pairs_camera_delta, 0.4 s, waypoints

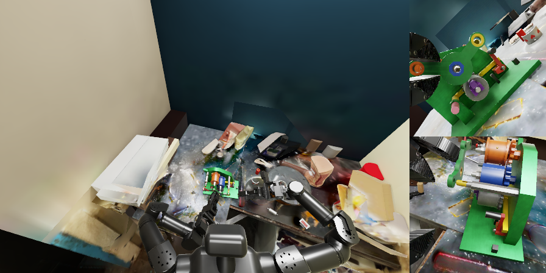R 249 400 1071, -68 39 62, 73 43 53, 69. L 72 387 1084, 34 -51 79, -69 44 57, 19. Camera 1192, 0 -70 -71

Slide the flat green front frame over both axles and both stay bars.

R: position x=+0 y=+0 z=+0 rotation rx=+0.0 ry=-0.1 rz=+0.0 grip=+1 | L: position x=+1 y=-1 z=+3 rotation rx=-0.9 ry=+0.1 rz=-0.6 grip=-19
